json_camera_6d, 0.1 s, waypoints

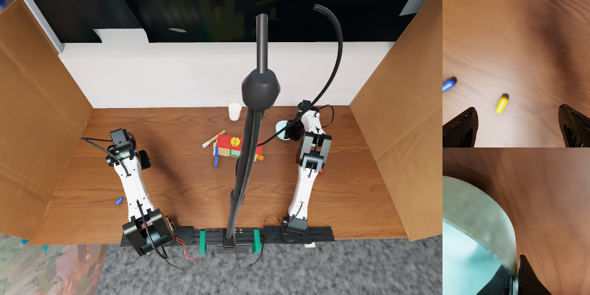R 351 -58 1169, -23 38 90, -21 88 -43, 4. L -340 73 879, -20 20 96, 88 -39 26, 56. Camera 995, 1 -55 -84
{"right": {"position": [0.351, -0.058, 1.169], "rotation": [0.950, 0.287, 0.121, -0.211, 0.879, -0.427], "gripper": 0.004}, "left": {"position": [-0.340, 0.073, 0.879], "rotation": [-0.428, -0.898, 0.102, 0.882, -0.391, 0.263], "gripper": 0.056}}

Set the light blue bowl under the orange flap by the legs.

{"right": {"position": [0.337, -0.042, 1.126], "rotation": [0.910, -0.232, 0.343, 0.353, 0.867, -0.352], "gripper": 0.000}, "left": {"position": [-0.339, 0.073, 0.880], "rotation": [-0.423, -0.900, 0.104, 0.886, -0.387, 0.256], "gripper": 0.057}}
